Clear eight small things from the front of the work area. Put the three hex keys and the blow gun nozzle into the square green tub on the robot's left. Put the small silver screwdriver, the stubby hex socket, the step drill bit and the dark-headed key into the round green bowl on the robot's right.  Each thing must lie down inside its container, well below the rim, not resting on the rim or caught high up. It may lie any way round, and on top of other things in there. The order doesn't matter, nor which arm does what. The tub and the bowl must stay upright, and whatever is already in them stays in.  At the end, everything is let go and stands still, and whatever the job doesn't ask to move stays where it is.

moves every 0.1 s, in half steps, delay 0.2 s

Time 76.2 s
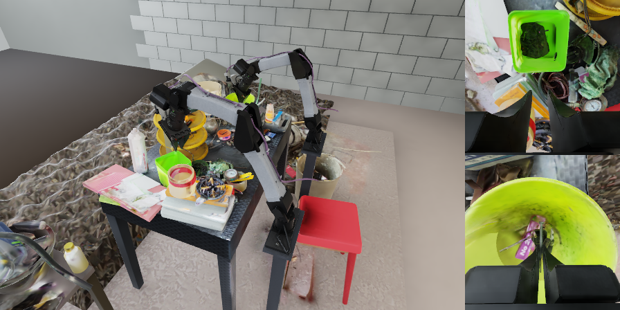C536 R507678620457586528553500585003 L445651469471590534575499566022

R497496504
R497496504
R497496504
R497496504
R497496504
R497496504
R496496502501502502525
R496496502501500502525
R498496501501500502518
R498496501
hold
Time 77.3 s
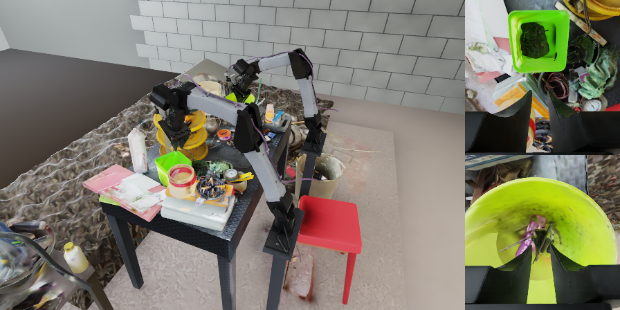C536 R507678620456586528553500585027 L445651469471590534575499566022

hold
hold
R500474500499500498500
R504452498497500495500
R509416495495500491500
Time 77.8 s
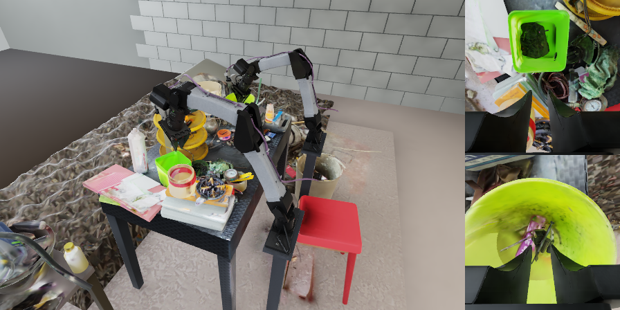C536 R508675620457586527553500585027 L445651469471590534575499566022

R514400493493500490500
R519408493496500493500
R522432491496500493500
R526470489495500491500
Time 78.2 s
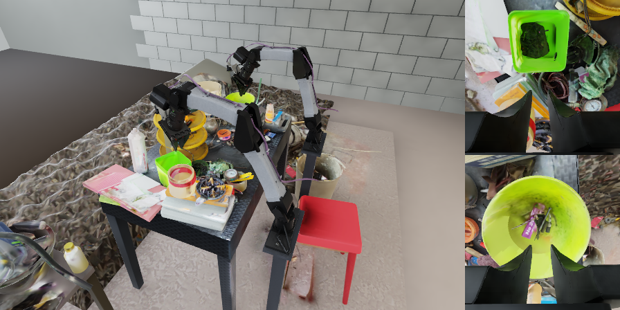C536 R511654618459588526554500584027 L445651469471590534575499566022

R520482492496500493500
R515500494497500495500
R507504496
R505508497
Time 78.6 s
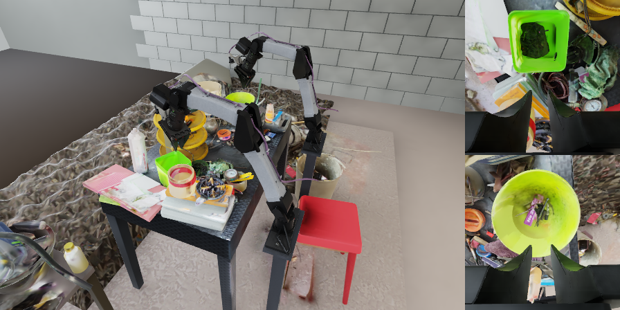C536 R514650617461589525554500584027 L445651469471590534575499566022

R505508497
R504508498
R504510498
R504508498
R504508498
R504508498
R504508498
R504508498
R504508498
R502508499
R502506499
R502506499
R500506500
R500504500
hold
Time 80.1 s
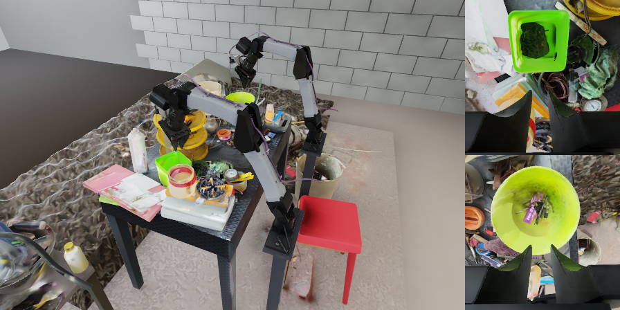C536 R514650617462589525554500584027 L445651469471590534575499566022

hold
hold
hold
hold
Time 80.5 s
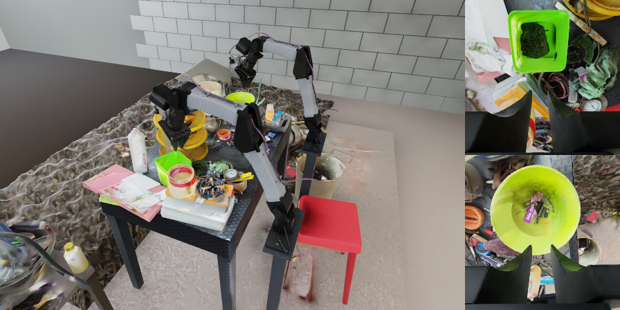C536 R514650617462589525554500584027 L445651469471590534575499566022

hold
hold
hold
hold
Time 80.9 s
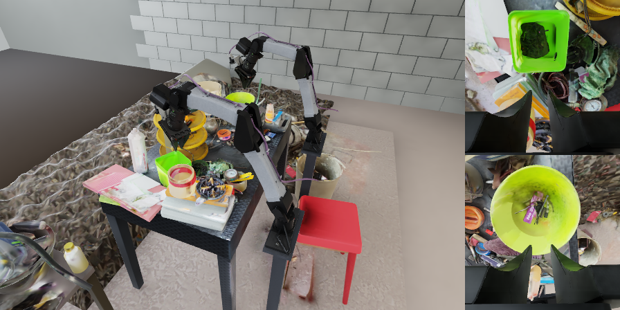C536 R514650617462589525554500584027 L445651469471590534575499566022

hold
hold
hold
